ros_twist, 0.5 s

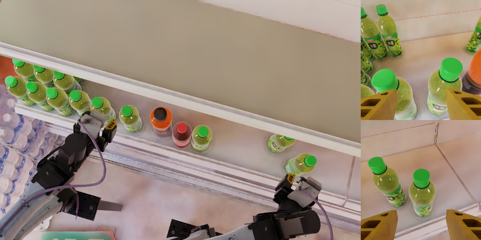R 239 -454 249, 82 -26 -51, -31 -95 -1, 50. L 269 149 225, 89 -18 -42, -20 -98 0, 50. Camera 56 -145 1495, 21 6 -98, 28 -96 0

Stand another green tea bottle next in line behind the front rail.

right_twist: {linear: {x: 0.000, y: 0.000, z: 0.000}, angular: {x: 0.00, y: 0.00, z: 0.00}}
right_gripper: {position: 0.050}
left_twist: {linear: {x: 0.013, y: -0.037, z: -0.006}, angular: {x: 0.02, y: 0.03, z: -0.13}}
left_gripper: {position: 0.050}
